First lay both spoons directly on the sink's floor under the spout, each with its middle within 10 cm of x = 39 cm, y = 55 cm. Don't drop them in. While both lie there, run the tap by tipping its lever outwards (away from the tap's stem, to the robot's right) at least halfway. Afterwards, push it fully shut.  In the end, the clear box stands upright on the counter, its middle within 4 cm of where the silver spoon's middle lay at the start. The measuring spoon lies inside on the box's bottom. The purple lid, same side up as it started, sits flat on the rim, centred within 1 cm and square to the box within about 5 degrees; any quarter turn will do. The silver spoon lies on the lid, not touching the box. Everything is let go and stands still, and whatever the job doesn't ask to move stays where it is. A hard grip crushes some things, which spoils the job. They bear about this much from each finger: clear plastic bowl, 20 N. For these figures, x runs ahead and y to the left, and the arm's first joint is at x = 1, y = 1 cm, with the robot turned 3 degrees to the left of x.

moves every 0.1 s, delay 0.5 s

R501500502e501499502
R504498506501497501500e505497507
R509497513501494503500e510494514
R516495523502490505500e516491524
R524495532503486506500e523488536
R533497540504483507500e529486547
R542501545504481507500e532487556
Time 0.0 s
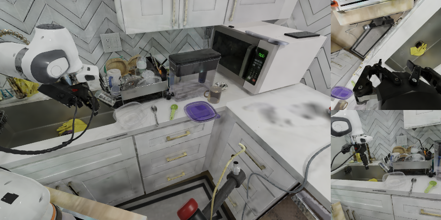C540 R413612380496599510412491547087e389519261

R552506548504480506500e533489564
R562511549504480503500e533492570
R571515548504480501500e532496573
R578519544504480498500e529501574
R583521540503479495500e526505574
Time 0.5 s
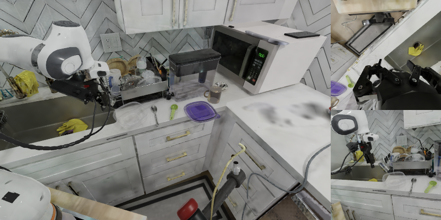C540 R423611388489599513406485532087e395516270

R586521534502480493500e522509572
R584520529501480491500e518512568
R580517525500481490500e515514562
R574514520500483489500e512515555
R565511516500485490500e509515547
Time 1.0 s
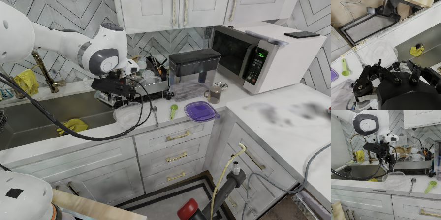C540 R448616401485598515402484508087e405515290

R551507513500487491500e505513538
R534503512500490493500e502510527
R519500510500494496500e501507518
R509498509500496498500
R504498507
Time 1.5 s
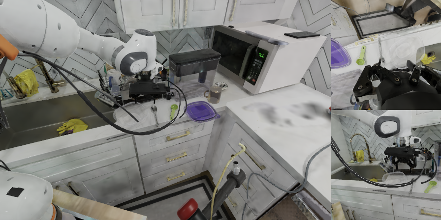C540 R477622407494599513401495487087e410518309

R502497505
R501498504
R501498503
R501498502
hold
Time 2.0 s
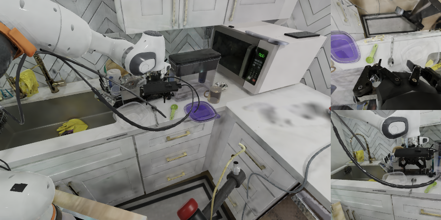C540 R485624409498599512402501479087e411520316

hold
hold
hold
hold
hold
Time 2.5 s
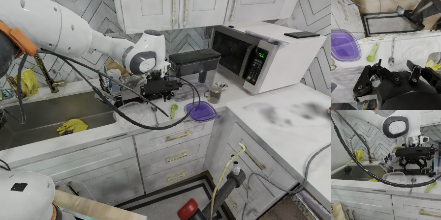C540 R486623410499599513402501478087e411521317

hold
hold
R498508502500501500460
R497516504500501500460
R495530507499502500460
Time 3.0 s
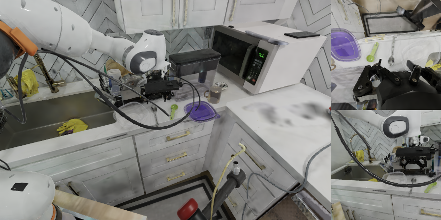C540 R486623410498599512402501478087e411521318

R494542509499502499460
R496547510500502498468
R497549509501501498478
R499541506501501498489
R501533504
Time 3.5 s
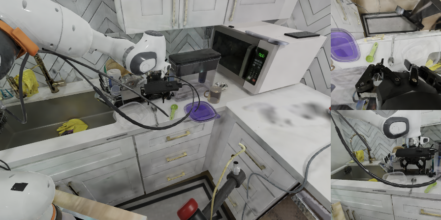C540 R484627411497599511402499479058e411522321

R502525503
R501521502
R501515501
R501510500
R501506499
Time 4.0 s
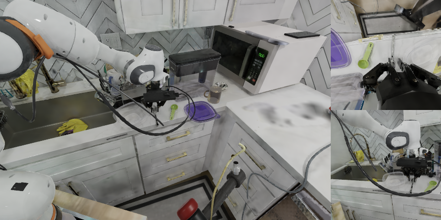C540 R483642414497600509402499480031e410526328

R501505499
R501505499
R500505498
R498504497501500500468
R496503497500500500468
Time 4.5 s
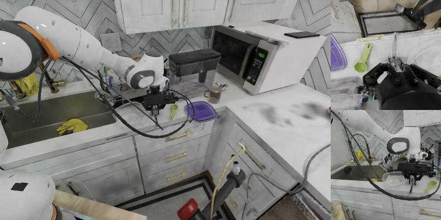C540 R483645415498599510402500481031e411528331

R496498497500499500471
R494499497500499501482
R494499497500499501489
R495499497500500501489
R495499497500500501489
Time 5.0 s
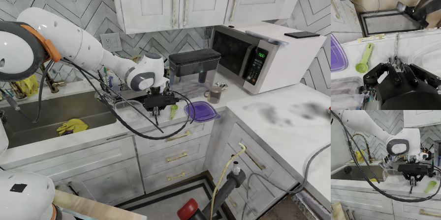C540 R485646415499599512402502481014e411528331

R495499497
R495499497
R495499497
R496499497
R497491498
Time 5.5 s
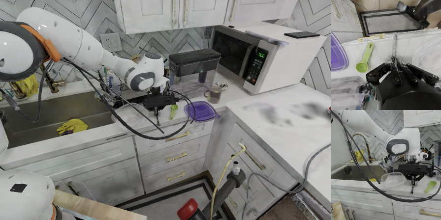C540 R484646415499599512402502480011e411528330

R498484499
R500469499
R500456500
R498447494
R497443488
R497451485
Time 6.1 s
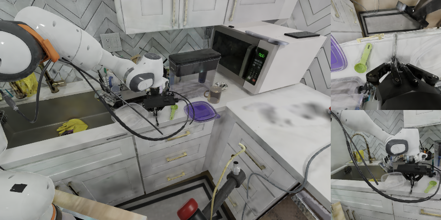C540 R483646414498599512402501480011e411526328

R497461483498502499490
R498476486497502499490
R499486489497502499490
R501492493497502499490
R503494496497502499490
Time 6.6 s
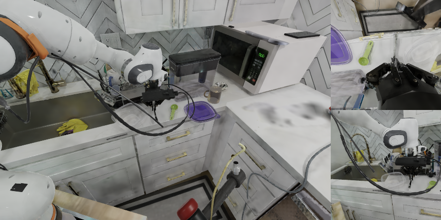C540 R481632413498599514402501479011e410523321

R505493497497503499490
R505493497497503499490
R505492498498502499490
R504493500
R503494502
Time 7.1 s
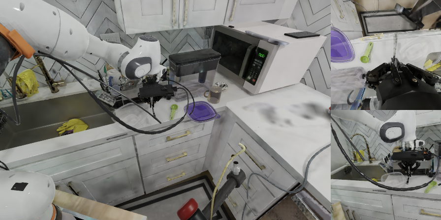C540 R480628410497599514402500478011e410520315

R502497502
R501499502
hold
R501502500
R501502500
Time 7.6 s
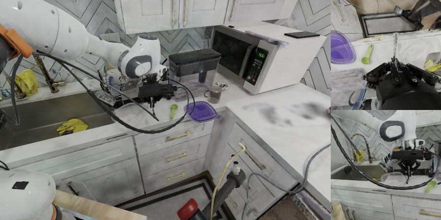C540 R481626409498599512402500481011e410520315

R501502500
R501502500
R501502500
R501502500
R501502500
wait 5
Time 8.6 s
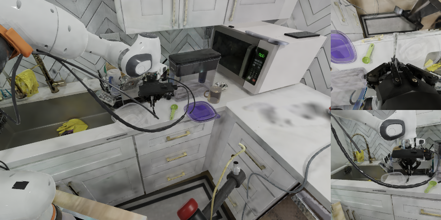C540 R481626409498599511402500481011e410520315

R491499497
R482499494
R462498487500501500490
R443496480
R423494472502502501490
R410492467504503501490
R402491463506503501490
R399491461506503502490
